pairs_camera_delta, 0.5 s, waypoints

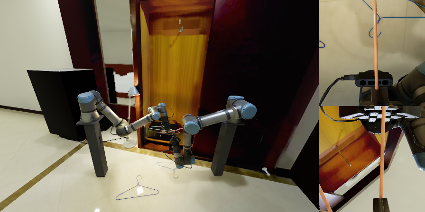R 142 281 1148, -19 -98 9, -90 14 -41, 3. L 90 284 1257, 21 97 -9, 89 -15 42, 3. Camera 1168, 2 -93 -35

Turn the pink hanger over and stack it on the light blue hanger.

R: position x=+0 y=+0 z=+1 rotation rx=+0.0 ry=+0.1 rz=+0.0 grip=+14 | L: position x=+0 y=-2 z=-1 rotation rx=-0.1 ry=+0.1 rz=+0.0 grip=-3
